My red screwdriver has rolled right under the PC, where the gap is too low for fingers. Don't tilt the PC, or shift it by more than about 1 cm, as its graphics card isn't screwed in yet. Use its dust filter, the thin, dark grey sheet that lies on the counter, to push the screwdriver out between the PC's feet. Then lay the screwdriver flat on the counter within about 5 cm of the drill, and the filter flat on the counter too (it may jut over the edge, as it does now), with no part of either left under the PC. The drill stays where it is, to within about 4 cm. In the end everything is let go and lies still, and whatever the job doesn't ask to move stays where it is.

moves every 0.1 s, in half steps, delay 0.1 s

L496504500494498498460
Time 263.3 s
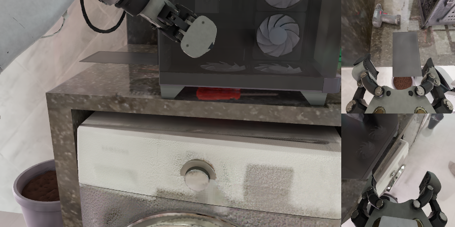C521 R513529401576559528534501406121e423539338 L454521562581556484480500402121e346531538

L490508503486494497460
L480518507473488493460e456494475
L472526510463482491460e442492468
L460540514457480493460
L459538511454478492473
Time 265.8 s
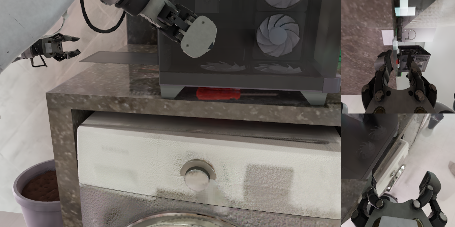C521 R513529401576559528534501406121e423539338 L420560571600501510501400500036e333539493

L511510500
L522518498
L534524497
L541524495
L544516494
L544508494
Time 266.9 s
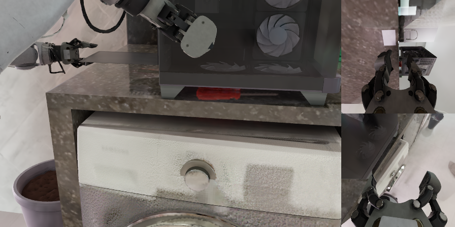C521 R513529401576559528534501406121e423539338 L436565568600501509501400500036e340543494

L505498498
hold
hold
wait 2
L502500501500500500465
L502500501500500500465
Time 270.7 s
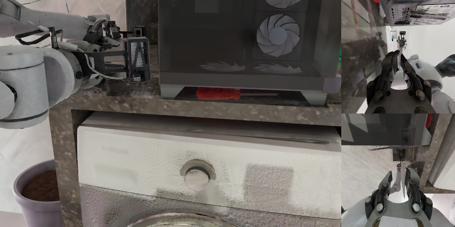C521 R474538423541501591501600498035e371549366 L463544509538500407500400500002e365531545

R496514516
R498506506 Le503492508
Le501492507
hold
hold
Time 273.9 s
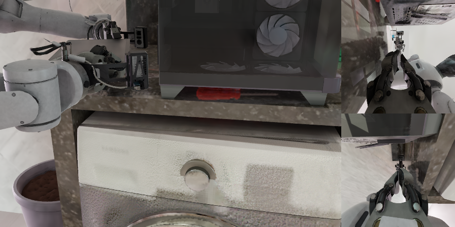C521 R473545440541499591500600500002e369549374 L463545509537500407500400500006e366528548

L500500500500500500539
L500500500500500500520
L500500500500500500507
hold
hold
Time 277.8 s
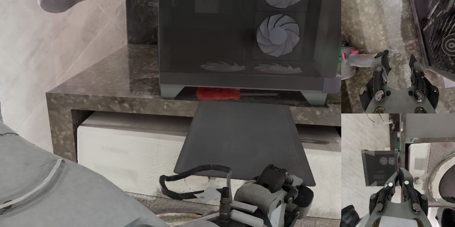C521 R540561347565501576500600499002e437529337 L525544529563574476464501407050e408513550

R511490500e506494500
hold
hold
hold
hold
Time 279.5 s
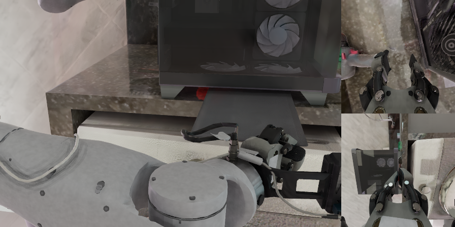C521 R546560373567501575500600499002e430539343 L525544528563574476464501407050e408513550

R510502560
R510500560
R510500560
R511498558
R512498561
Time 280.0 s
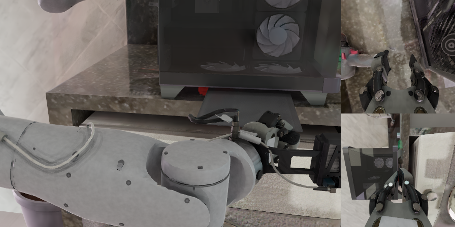C521 R549561387567501575500600499002e431541348 L525544528563574476464501407050e408513550

R512498561
R510498560
R511498558
R511496558
R510498560
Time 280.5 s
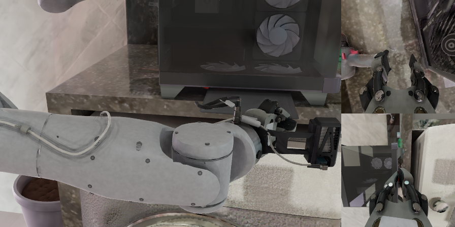C521 R552561402567501575500600499002e433543355 L525544528563574476464501407050e408513550

R510498560
R504498560500500500498
R497498559500504500498
R486498561503506499498
R478502560502508501498
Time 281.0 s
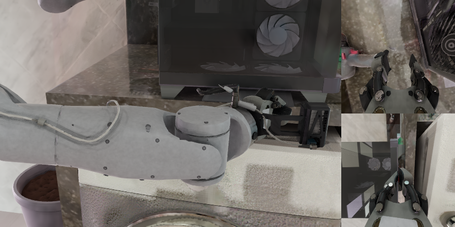C521 R553560414569501573500600499002e433545360 L525544528563574476464501407050e408513550

R474504558502508501499
R474502558502508501499
R480502554500506500498
R482500553500504500498
R491500542e492508531
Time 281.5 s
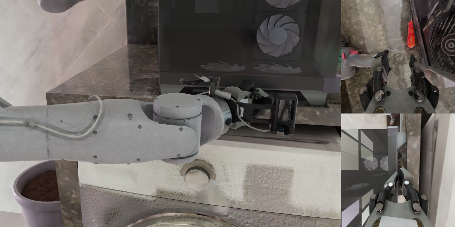C521 R549560427574501567500600499002e426549366 L525544528563574476464501407050e408513550

R497500538e499504528
R501498520
R501498509
hold
hold
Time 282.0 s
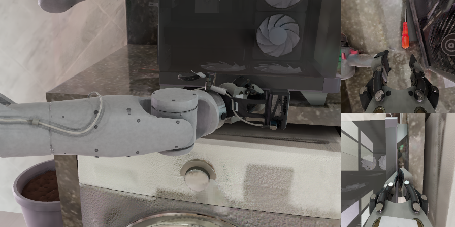C521 R549560432575501566500600499002e425550368 L525544528563574476464501407050e410513549

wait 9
R497500486 L510508491
R493500469 L518516483
R490500435 L534530471
R489504411 L545536464
R490504399 L550542458
R489504396 L548544461
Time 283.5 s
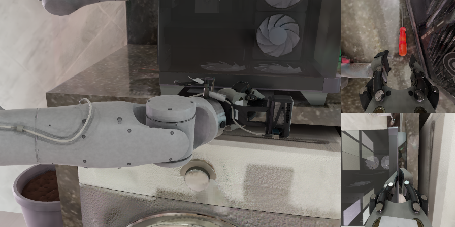C521 R546560418574501567499600500002e422550362 L534551520563574476464501407050e416514543

R488502393 L537544472
R488502393 L527542483
R485502388 L518538494
R486502382 L512534496
R486504377 L511530500
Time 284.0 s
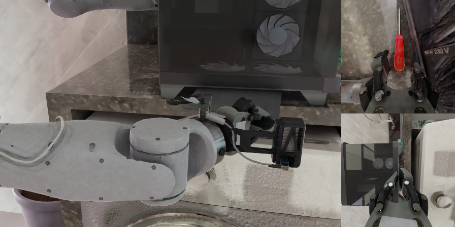C521 R542560396574500567500600500002e418548351 L540560515563574476464501407050e422515536

R484502375 L511526500
R484502375e492484466 L506516502
R486502375e500484470 L501506503
R486500382 L500502504
R487500384 L500502504
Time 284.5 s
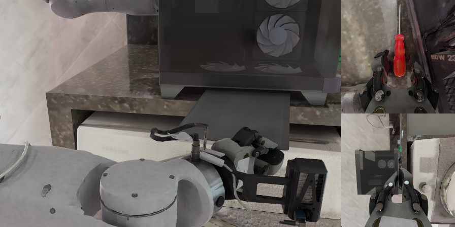C521 R537561364574500568500600500002e417543341 L542564515563574476464500407050e424515534

R489500400 L500502504
R494496415 L500502504
R496494440
R499496456
R499496476
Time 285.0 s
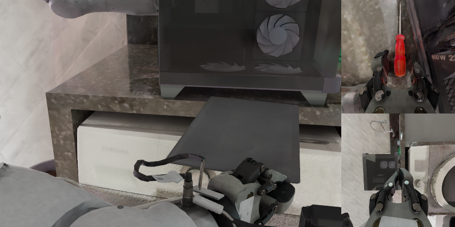C521 R535561348574501567499600499002e419539336 L542564515563574476464501407050e424515534

R499496487
R500494494
R500496494
R500496494
R500496494
R500496494
hold
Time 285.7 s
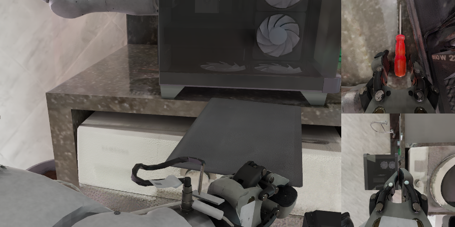C521 R535560346575501567500600499002e419539335 L542564515563574476464501407050e424515534

hold
hold
hold
R483500504 L500500500500500500466
R467500506500498500498 L500500500500500500466
R438506514 L499500497497500501477
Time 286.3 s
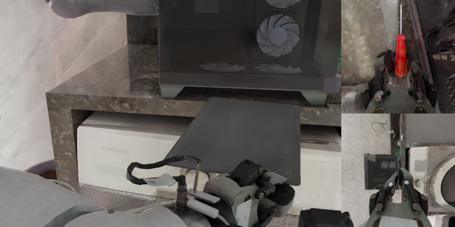C521 R533560346575501567500600499002e416539335 L542564516563574476464501407035e424515534

R418506516499496502498 L499500497497500501485
R394510521499492502499 L499500497500500500485
R383508521501492503499 L499500497500500500485
R378510523501494503498
R378510523501494503499
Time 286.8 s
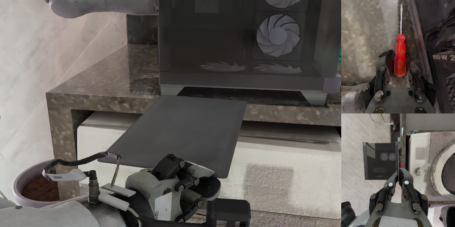C521 R510560350571500570501600499002e394541334 L542564516563574476464500407031e424515534

R376508523502494501499
R378506519500494500498
R387506518
R395506518501496503499
R413506516
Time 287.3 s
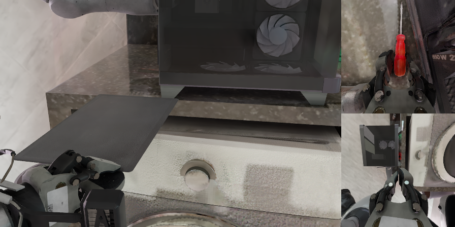C521 R477561356567500575501600500002e369536338 L542564515563574476464500407031e424515534

R430504512502498501499
R451502510
R465502505e475470488
R483500504e486476481
R491506505
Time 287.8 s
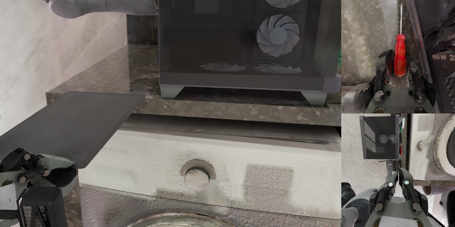C521 R467561358566499575501600501002e359532341 L542564515563574476464500407031e423515534

hold
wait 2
R501500518 L489490506500496500490
R502500531 L476478512500492500490
R504500560 L451468525501492498490
R505502582e485502520 L431462530501490498490
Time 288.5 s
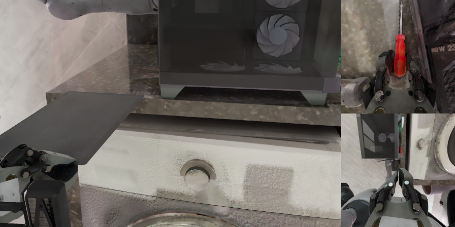C521 R467562364566500575501600499002e357531342 L536561517563575479469500405031e416517539

R505500604e485508531 L411474537501490498490
R505500614 L402478533500492496490
R507498620 L404486545501492498490
R509496620 L410488550503494499490
R510496619 L430494560501494498490e422494531
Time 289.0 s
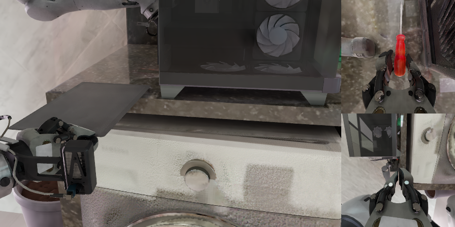C521 R469563389566501575500600499002e354533350 L514558527565575484476499403031e397519551

R510496619 L447498565e434492523
R509496620 L469512550
R509494620 L484524533503496499490
R509492610 L494528515
R510492601 L499522508
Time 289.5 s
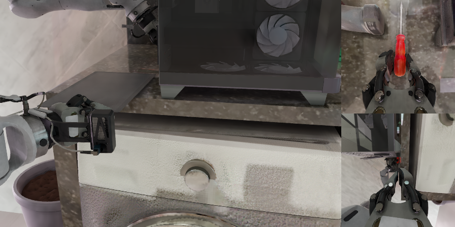C521 R471563419566501575500600499002e354539362 L503562537565575486479500402031e384518556

R509500584e511518552 L503508503
R506506570e511516546 L504500502
R508512544
R507512531
R505508515
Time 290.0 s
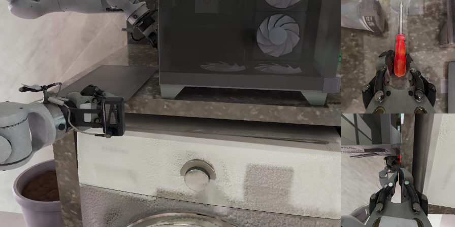C521 R472565437566500575501600500002e357542372 L503564538565574486479500402031e384518556

R501502507
hold
hold
R502500501500498500533 L500500500500500500525
R502500501500498500533 L500500500500500500525
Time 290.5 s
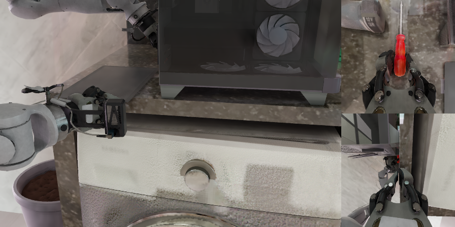C521 R473566437566499575501600500006e357543373 L504564538565574486479500402034e384518556

R501500498500500500524 L500500500500500500519
R501502498499500502506
R500502500
hold
hold
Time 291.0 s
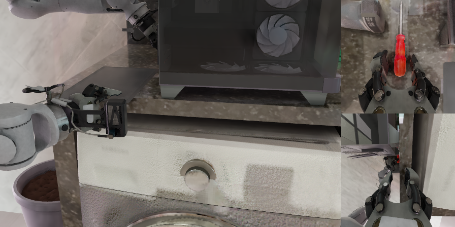C521 R473566437566500576500600500033e357543372 L504564538565574486479500402055e384518556

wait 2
R497500486 L497484501
R494500474 L493468501
R489502452 L488436504
R487500436 L483416504
R487494427 L470410509
R485486427 L457414510
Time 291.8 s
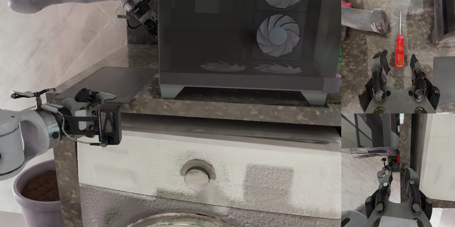C521 R471565427565499576500600501033e355541368 L499552539565575486479499402055e381514559

R486482438 L454430511
R488484450 L459444509
R493488465 L472460506e471478508
R495494474 L481472505e481488505
R496496488 L490484498
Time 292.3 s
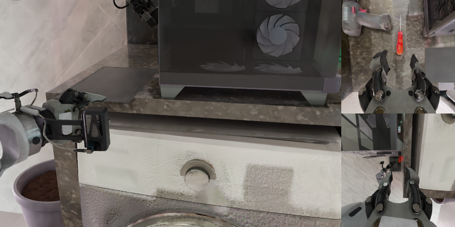C521 R468561413565500576500600500033e352536361 L489537542565575486480500402055e372504563

R498500495 L498492499
L502496496
L501496498
L501496498
L501496498
L501496498
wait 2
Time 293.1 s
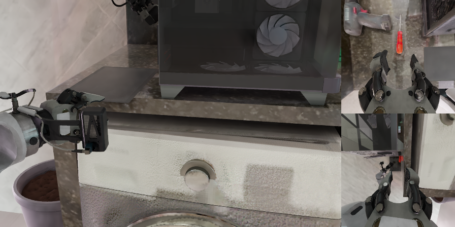C521 R468561413565500576500600500033e352536360 L489537542565575486479500402055e371504564

hold
hold
hold
hold
hold
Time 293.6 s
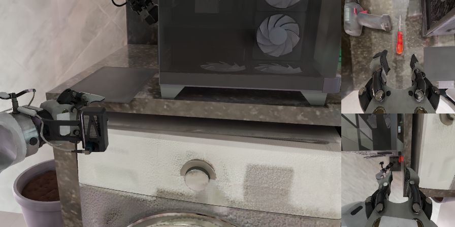C521 R468561413565500576500600500033e352536360 L489536541565574486479500402055e371504564

hold
hold
hold
hold
hold
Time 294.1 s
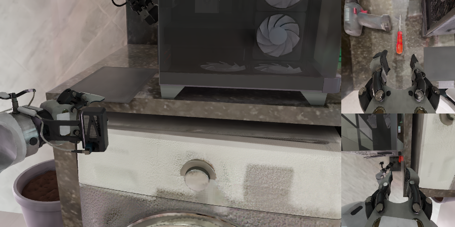C521 R468561413565500576500600500033e352536360 L489536541565574486479500402055e371504564

done
